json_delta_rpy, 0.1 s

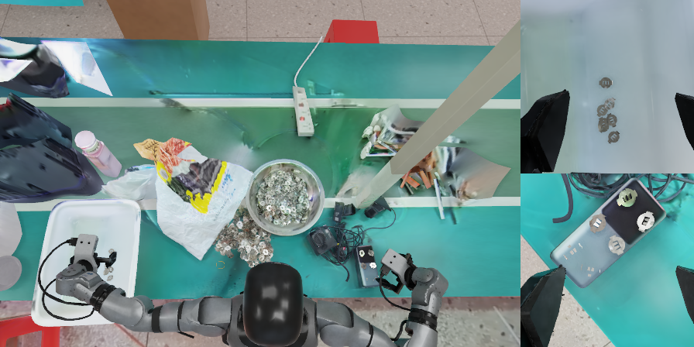R 143 -352 117, 26 32 -91, 82 -58 3, 80. L 149 513 134, 53 4 -85, -3 -100 -6, 79. Camera 26 46 1149, 37 0 -93, 4 -100 2

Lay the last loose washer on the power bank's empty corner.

{"right": {"position": {"x": 0.5, "y": -0.3, "z": 0.3}}, "left": {"grip": 1.00}}
